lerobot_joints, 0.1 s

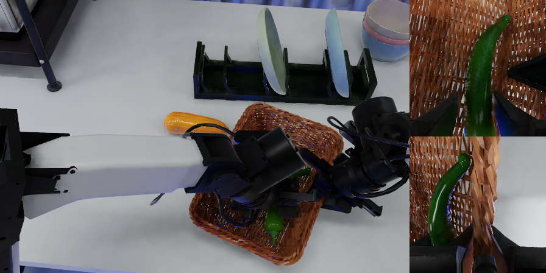R joints 11 80 54 -53 -27 33, 243 -171 76, 4 48 -88, -33 -82 -46, 9. L joints -64 108 81 -33 -7 -54, 229 -111 80, 31 -38 -87, -19 -92 34, 35. Camera -111 -32 711, 59 7 -80, 11 -99 -1
{"right_j1.pos": 11.3, "right_j2.pos": 80.5, "right_j3.pos": 53.8, "right_j4.pos": -52.6, "right_j5.pos": -27.0, "right_j6.pos": 33.3, "right_grip.pos": 10, "left_j1.pos": -63.6, "left_j2.pos": 108.3, "left_j3.pos": 81.3, "left_j4.pos": -32.7, "left_j5.pos": -6.5, "left_j6.pos": -53.9, "left_grip.pos": 39}

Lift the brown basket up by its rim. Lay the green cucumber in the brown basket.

{"right_j1.pos": 11.3, "right_j2.pos": 80.5, "right_j3.pos": 53.8, "right_j4.pos": -52.6, "right_j5.pos": -27.0, "right_j6.pos": 33.3, "right_grip.pos": 0, "left_j1.pos": -63.6, "left_j2.pos": 108.3, "left_j3.pos": 81.4, "left_j4.pos": -32.7, "left_j5.pos": -6.5, "left_j6.pos": -53.9, "left_grip.pos": 43}
